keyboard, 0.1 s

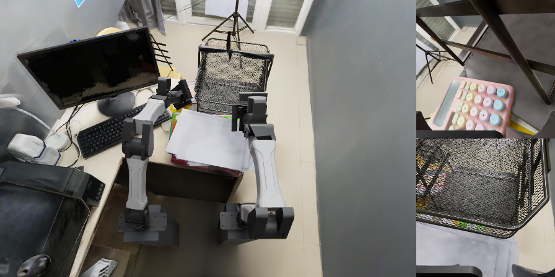R 156 767 458, -1 68 73, 100 0 2, 74. L -117 942 719, 61 56 56, 36 43 -83, 56. Camera 984, 1 89 46, 100 -1 0

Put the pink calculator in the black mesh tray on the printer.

L> f2 x1
